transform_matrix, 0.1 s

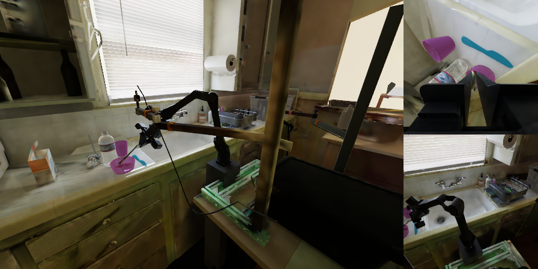R 319 344 280, 35 57 -74, -81 -21 -55, 6. Camera -508 616 643, 70 -62 -35, -66 -75 1
matrix: 0.467 -0.811 0.352 0.319 -0.795 -0.210 0.569 0.344 -0.388 -0.546 -0.743 0.280; gripper: 0.006

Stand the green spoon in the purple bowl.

matrix: 0.467 -0.812 0.350 0.319 -0.795 -0.212 0.568 0.344 -0.387 -0.544 -0.744 0.272; gripper: 0.001
